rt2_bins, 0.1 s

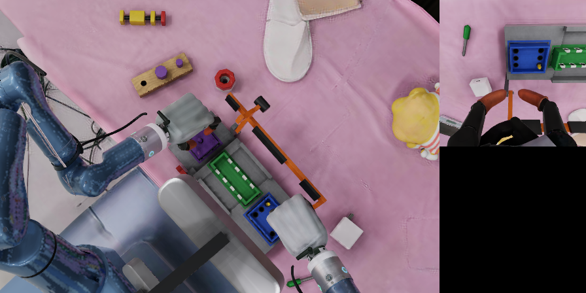R 347 -81 140, 27 -2 -96, 3 100 -1, 18, tips 28 106 111, 23 120 137, 4 69 73, -14 77 68, -33 79 67. L 338 181 71, -1 -26 -97, 100 -3 0, 25, tips -18 95 116, -2 118 148, 7 71 81, 25 77 72, 45 80 77. Camera 223 -9 1374, 10 11 -99, 74 -67 0

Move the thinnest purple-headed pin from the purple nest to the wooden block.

0 129 115 128 127 128 128 196 128 128 128 128 128 128 128 128 128 128 128 128 128 128 128 128 128 128 128 128 128 196 128 128 128 128 128 128 128 128 128 128 128 128 128 128 128
